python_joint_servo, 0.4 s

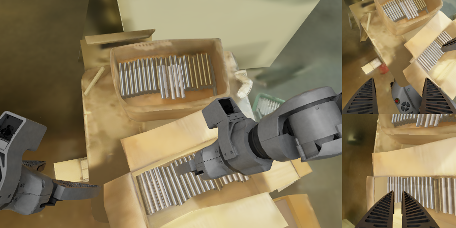R joints 15 -54 -76 -95 146 -61 -45, 455 -72 863, -2 45 -89, 22 -87 -44, 19. L joints -24 65 73 -110 -150 71 59, 450 160 936, 11 -24 -96, -46 -87 17, 119. Base. Camera 375 -14 1508, 31 -6 -95, -10 -99 3
right.servo_j([0.267, -0.951, -1.318, -1.651, 2.557, -1.073, -0.782])
right.gripper.move(0.019)
left.servo_j([-0.419, 1.130, 1.277, -1.913, -2.626, 1.238, 1.024])
left.gripper.move(0.119)
base.move(0.000, 0.000, 0.000)

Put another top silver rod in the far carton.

right.servo_j([0.158, -0.897, -1.327, -1.648, 2.427, -1.031, -0.696])
right.gripper.move(0.018)
